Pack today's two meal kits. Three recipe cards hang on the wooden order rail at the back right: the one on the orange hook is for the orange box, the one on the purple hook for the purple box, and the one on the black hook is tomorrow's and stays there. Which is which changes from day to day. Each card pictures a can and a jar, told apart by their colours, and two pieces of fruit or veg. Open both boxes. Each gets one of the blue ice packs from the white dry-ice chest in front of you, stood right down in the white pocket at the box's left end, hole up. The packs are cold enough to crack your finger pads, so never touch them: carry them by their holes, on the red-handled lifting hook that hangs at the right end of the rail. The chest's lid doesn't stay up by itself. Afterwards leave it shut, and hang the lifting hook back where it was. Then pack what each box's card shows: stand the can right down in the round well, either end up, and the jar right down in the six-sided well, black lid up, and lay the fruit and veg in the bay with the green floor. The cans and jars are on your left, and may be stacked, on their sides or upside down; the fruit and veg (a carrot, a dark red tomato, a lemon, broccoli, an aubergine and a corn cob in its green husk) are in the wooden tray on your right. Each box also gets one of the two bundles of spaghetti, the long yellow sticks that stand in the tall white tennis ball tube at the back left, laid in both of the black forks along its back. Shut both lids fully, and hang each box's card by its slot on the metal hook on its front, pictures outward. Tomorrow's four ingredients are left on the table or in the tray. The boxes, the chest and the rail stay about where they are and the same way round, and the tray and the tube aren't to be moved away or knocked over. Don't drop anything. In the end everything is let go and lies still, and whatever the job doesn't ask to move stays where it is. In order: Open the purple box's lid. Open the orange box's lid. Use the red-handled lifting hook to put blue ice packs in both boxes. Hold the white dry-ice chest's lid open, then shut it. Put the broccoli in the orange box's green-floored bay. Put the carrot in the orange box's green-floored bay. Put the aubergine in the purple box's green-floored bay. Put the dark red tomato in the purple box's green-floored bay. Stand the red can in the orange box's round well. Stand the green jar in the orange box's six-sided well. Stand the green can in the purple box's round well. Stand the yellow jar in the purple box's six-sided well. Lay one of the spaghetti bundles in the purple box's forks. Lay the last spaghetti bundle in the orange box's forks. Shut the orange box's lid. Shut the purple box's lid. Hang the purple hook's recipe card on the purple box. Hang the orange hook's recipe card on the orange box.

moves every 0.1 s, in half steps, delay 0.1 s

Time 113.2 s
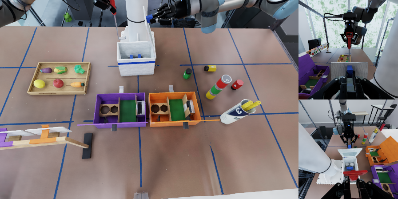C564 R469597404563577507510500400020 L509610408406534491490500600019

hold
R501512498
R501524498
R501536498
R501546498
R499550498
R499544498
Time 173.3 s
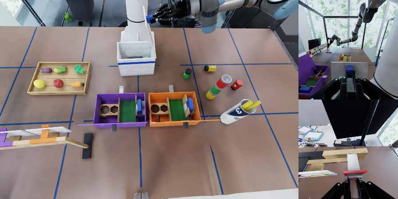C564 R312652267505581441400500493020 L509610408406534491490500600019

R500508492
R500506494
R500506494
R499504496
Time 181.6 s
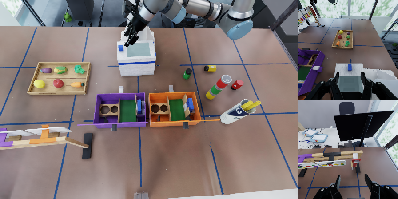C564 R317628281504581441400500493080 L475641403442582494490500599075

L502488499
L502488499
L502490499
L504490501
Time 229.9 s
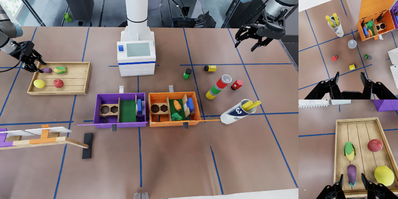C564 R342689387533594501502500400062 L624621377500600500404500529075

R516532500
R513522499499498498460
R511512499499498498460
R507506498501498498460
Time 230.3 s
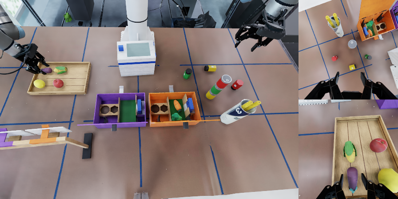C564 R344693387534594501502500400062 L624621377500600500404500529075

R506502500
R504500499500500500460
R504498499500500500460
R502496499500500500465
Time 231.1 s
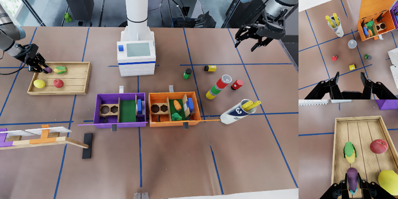C564 R345693387534594501503500400035 L624621377500600500404500529075

R497428487
R500408461
R502392438
R503378418
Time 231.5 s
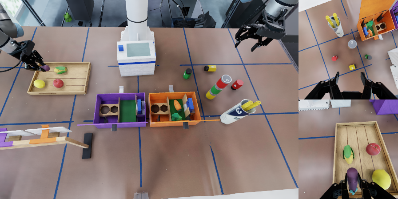C564 R345685385534594501503500400035 L624621377500600500404500529075

R502370405
R506364398
R507362396
R507362394
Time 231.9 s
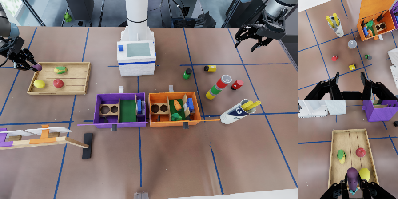C564 R346670374534594501503500400035 L624621377500600500404500529075

R505360394
R504394421
R502426447
R501456471
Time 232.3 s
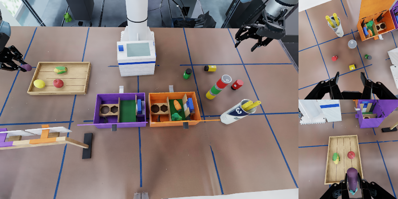C564 R346655362534594501502500400035 L624621377500600500404500529075

R502478486
R502488494
R501494496
hold
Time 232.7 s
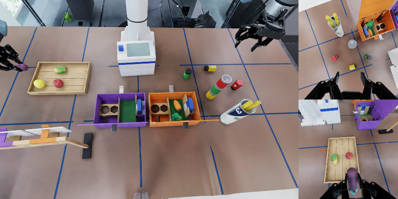C564 R346651359534594501502500400035 L624621377500600500404500529075

hold
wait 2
R506506491
R522518464497502505490
R551534425492506508490
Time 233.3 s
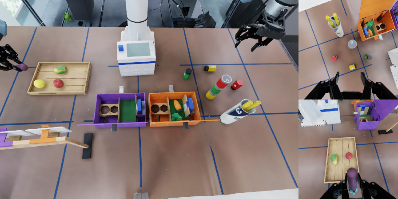C564 R347651359534594501502500400035 L624621377500600500404500529075

R590552377486510513490
R641568333481514516490
R700576298475518516490
R671562336479514511490
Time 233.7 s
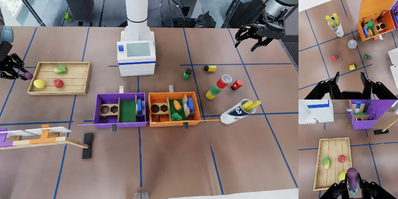C564 R356656346529595495499495400035 L624621377500600500404500529075

R721560329473518507490
R670542380481514503490
R732542367475518500490
R683530403482514499490
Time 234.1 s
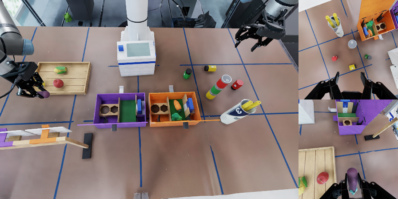C564 R380663325525595484493485401035 L624621377500600500404500529075

R752528393477520494490
R698518422481514495490
R767512420476520488490
R709506444482516489490
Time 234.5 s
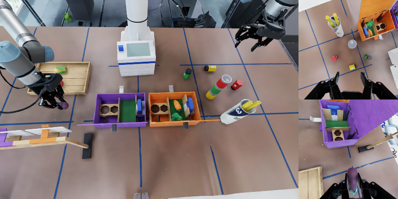C564 R406667313525593474486477404035 L624621377500600500404500529075

R770496447477520484490
R710496464483516485490
R759484473480518480490
R787470485479520476490
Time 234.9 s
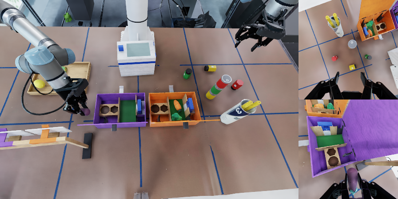C564 R434667306528589464478469407035 L624621377500600500404500529075

R735474494485518479490
R741464504485518477490
R714462513487516478490
R674466515491514481490
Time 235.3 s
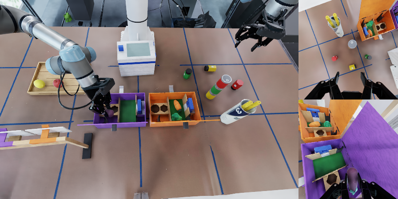C564 R465663304533583455468465412035 L624621377500600500404500529075

R623476514493510486490
R574486509496506491490
R540494506
R518498503
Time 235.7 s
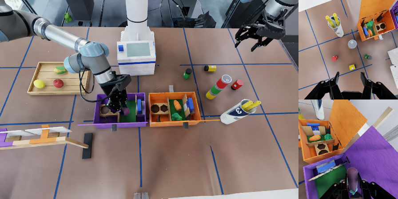C564 R481660306536579451462465415035 L624621377500600500404500529075

R510500503
R504502501
hold
hold
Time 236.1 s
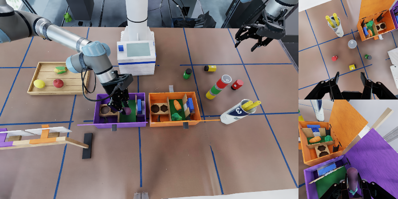C564 R483659306536579451461465415035 L624621377500600500404500529075

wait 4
R500512500
R500524500
R500536500
R502542501
R502546501
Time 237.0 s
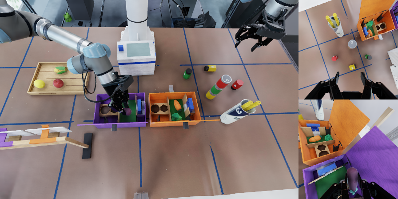C564 R483662306536579451461465415035 L624621377500600500404500529075

R504544501
R504546501500498500490
R502546501
R502548501
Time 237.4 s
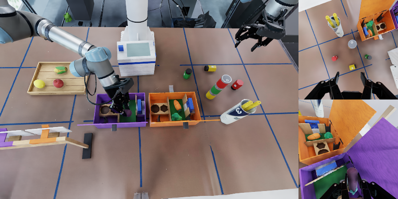C564 R483667306536579451461465415035 L624621377500600500404500529075

R502540501
R502540501
R502540501
R502544501
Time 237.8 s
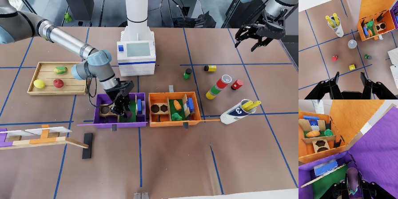C564 R483673306537579451462465415035 L624621377500600500404500529075

R502538501
R502540501
R502540501
R502544501
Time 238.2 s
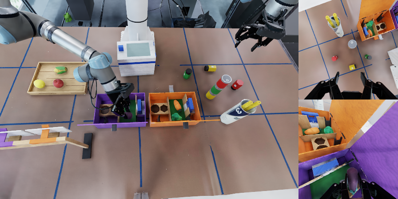C564 R483678306537579451462465415035 L624621377500600500404500529075

R502546501
R500548500
R500548500
R500548500
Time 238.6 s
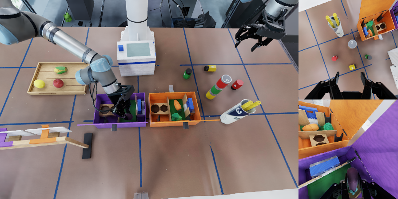C564 R483683306537579451462465415035 L624621377500600500404500529075

R502548501
R502538501
R502526499
R502514499500498500514
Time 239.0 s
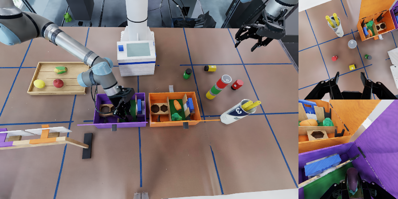C564 R483689306537579451462465415035 L624621377500600500404500529075

R502506501500498500508
R502502501500500500508
R502500501500500500508
R500468500500500500508
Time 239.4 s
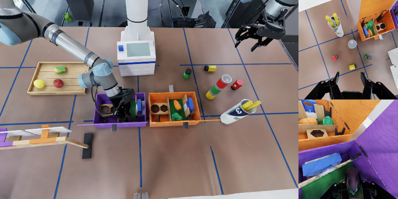C564 R484690306537579451462465414040 L624621377500600500404500529075

R500436500
R500404500
R495386497
R487386501
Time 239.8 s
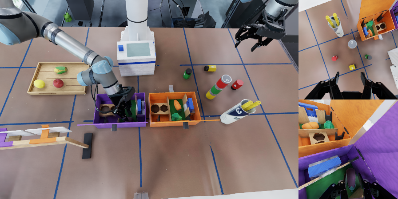C564 R484684307537579451462465414042 L624621377500600500404500529075

R480392505
R462394513500500500540
R445394521500500500540
R431392527500500500540
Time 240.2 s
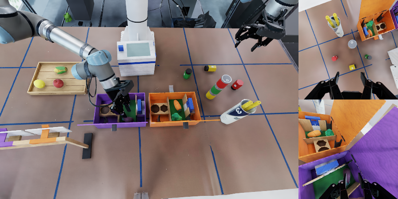C564 R483671307537579451462465414042 L624621377500600500404500529075

R421390533500500500540
R418388536500500500532
R416388538500502500518
R435414528
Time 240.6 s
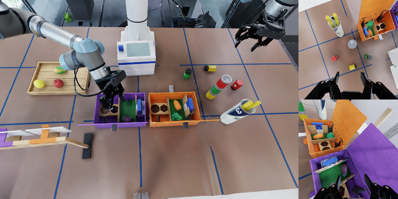C564 R474658311537579451462465414081 L624621377500600500404500529075

R454440519
R471466509
R482482504
R490492499
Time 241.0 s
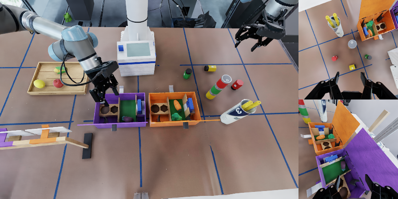C564 R468649314537579451462465414082 L624621377500600500404500529075

hold
R501504498
R505506497
R504508499
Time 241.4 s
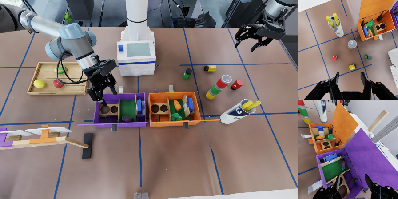C564 R467648314537579451461465415082 L624621377500600500404500529075

R504506499
R506504500
R506502502
R504500501
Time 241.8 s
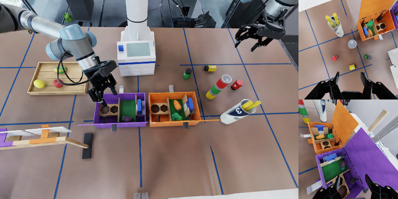C564 R467649314537579451461465415082 L624621377500600500404500529075

hold
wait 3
R484508504501498504500
R438536515505492512500
R371572534512484524500
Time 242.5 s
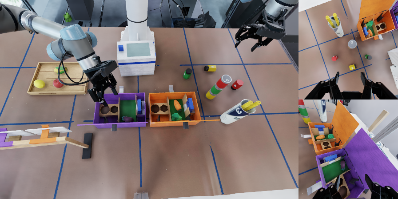C564 R467649314537579451462465414082 L624621377500600500404500529075

R292610559520476534500
R314594552519480530500
R260610577526474536500
R316578561520480528500
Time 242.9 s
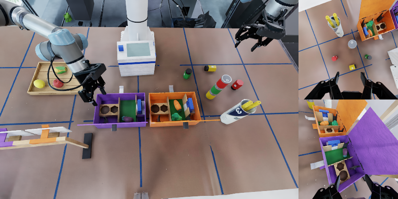C564 R449659319531586459473467410082 L624621377500600500404500529075

R263588592527474532500
R317564574521480524500
R263570607530476529500
R316550586523482523500
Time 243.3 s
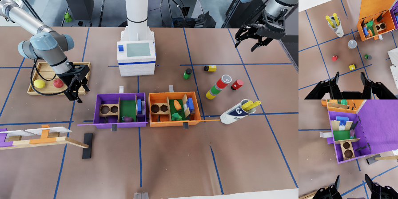C564 R423670329523593471486473405082 L624621377500600500404500529075

R272550618531478525500
R251542643535474524500
R297532620530480520500
R293522634533480517500
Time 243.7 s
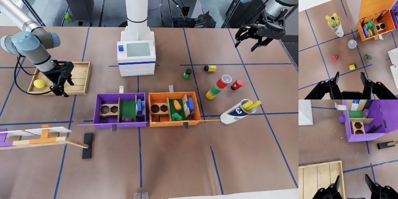C564 R397676342515598484497484401082 L624621377500600500404500529075

R318510626529482514500
R350504607524486511500
R395500578517490507500
R436500547511494505500
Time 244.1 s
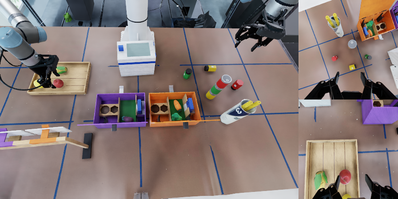C564 R375678357510599497505497400082 L624621377500600500404500529075

R466498526506496502500
R482500512
R490500506
R493500502
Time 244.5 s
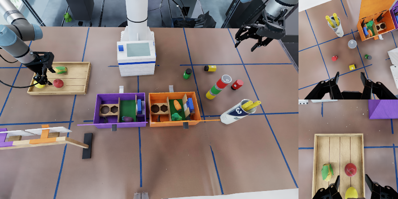C564 R370678361509600501507500400082 L624621377500600500404500529075

R496500501
hold
hold
hold
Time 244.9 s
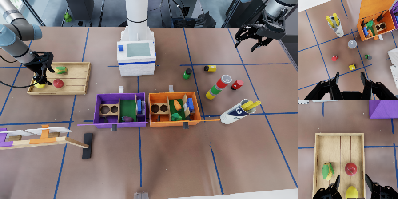C564 R369678361509600501508500400082 L624621377500600500404500529075

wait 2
R500504500500496500500
R500508500500490500500
R500516500500480500500
R502526501500472500500
R504532501500472500500
R506538502500474500500
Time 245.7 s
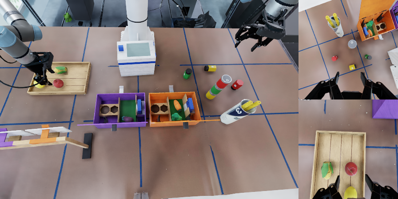C564 R368680361508600501514500401082 L624621377500600500404500529075

R506542502500482500500
R506544500500488500500
R506546500500494500500
R508548500
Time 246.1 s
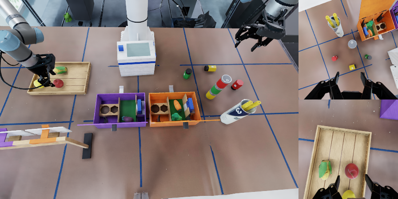C564 R369685361508600502522500403082 L624621377500600500404500529075

R508544502
R508538502
R506530502
R506520500500498500460
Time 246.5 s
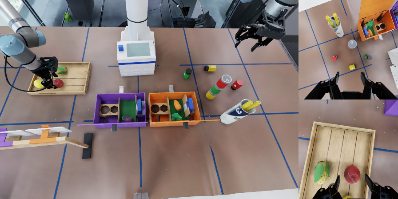C564 R369690361508600502523500403082 L624621377500600500404500529075

R504512499500498500460
R504506499500500500460
R504502499
R504500501500500500460
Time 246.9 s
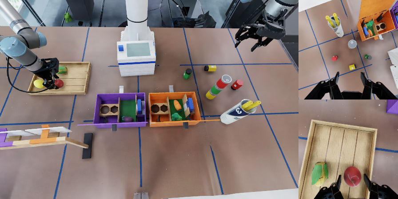C564 R369692361508600502523500403068 L624621377500600500404500529075

R504498501500500500460
R501492502500500500460
R498486501500500500460
R498468501500500500460
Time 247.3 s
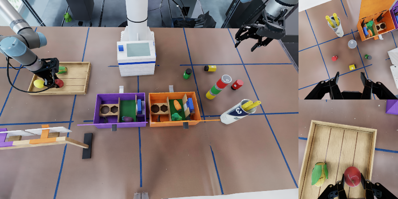C564 R370691361508600502523500403053 L624621377500600500404500529075

R498454501500500500460
R504436499
R511424497
R536406489
